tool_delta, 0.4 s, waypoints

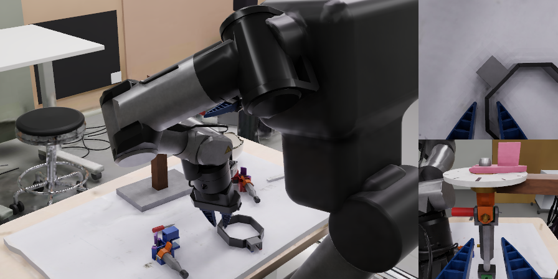R -18 499 1327, -67 15 -73, -74 -2 68, 33. L 26 751 1216, 12 93 34, 94 0 -33, 22. Camera 768, 0 40 92, 100 0 0

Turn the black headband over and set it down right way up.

R500500500500500500499 L499500501500500500478
